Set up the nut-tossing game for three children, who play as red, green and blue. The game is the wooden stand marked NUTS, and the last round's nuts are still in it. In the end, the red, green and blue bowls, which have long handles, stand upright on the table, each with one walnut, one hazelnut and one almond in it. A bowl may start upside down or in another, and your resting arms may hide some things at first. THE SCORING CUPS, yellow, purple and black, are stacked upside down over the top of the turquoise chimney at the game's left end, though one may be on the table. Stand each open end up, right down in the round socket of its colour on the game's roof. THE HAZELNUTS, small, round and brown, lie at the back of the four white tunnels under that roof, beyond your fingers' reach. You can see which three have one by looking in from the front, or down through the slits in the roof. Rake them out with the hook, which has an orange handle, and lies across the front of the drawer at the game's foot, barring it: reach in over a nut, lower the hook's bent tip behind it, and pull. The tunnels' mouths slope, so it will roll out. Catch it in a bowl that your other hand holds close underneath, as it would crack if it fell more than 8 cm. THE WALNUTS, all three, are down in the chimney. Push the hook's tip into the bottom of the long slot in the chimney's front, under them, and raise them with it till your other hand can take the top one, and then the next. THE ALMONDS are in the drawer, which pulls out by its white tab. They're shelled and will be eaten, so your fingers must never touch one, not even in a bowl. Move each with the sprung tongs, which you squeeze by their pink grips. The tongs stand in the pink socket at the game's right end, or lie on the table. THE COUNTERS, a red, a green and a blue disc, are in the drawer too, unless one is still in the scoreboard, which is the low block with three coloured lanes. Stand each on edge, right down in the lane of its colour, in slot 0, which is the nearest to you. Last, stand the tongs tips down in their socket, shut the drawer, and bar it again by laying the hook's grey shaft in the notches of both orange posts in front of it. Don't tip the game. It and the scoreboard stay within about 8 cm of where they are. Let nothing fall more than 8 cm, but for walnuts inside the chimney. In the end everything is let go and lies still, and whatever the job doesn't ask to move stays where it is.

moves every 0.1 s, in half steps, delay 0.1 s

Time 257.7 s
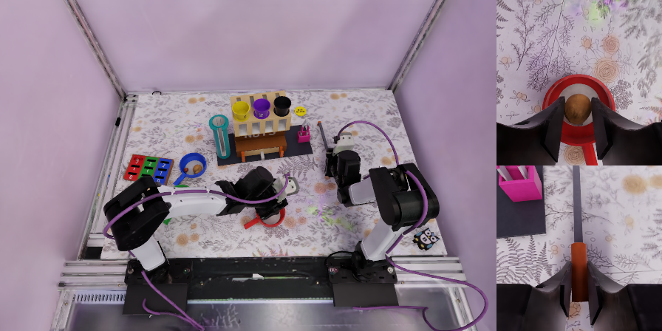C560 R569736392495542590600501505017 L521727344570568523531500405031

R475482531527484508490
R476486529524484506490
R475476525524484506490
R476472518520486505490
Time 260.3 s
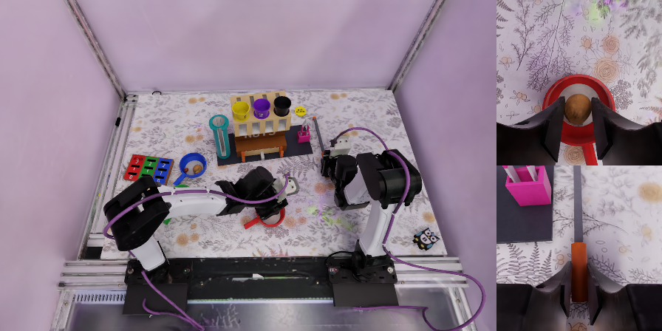C560 R566741396488534593599504511017 L521727344570568523531500405031

R502496501
R500496502
R500496502
R503496503
R503496503500500500514 L512508505503500497490
R502496501500500500513 L521518509504500493490
R499496502500500500513 L518528508503500495490
L514542505
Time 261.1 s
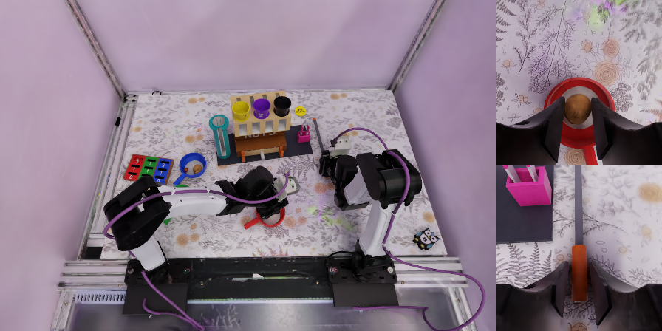C560 R566740396488534593599504512029 L523727345572565524531501405031

R500484498496500499500 L501556496497502505490
R502470493491500498500 L491562490496502507490
R501442498496500499500 L489554488496502507490
R499422504502500500500 L486546487496500507490
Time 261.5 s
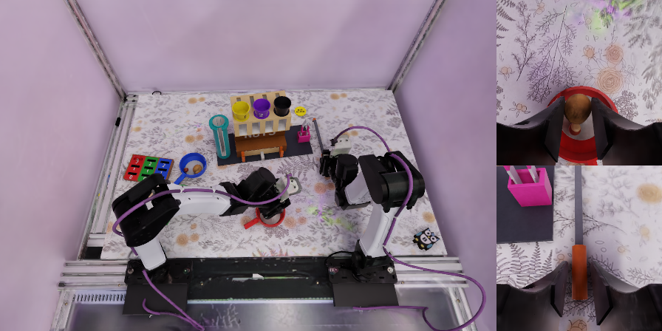C560 R566736395488534593599504512029 L524731345571566523531501405031

R499450504 L491534490497500505514
R499484502 L492528492499500502509
R500508500491500498500 L489530490497500505508
R500514498491500498500 L489532490497500505500
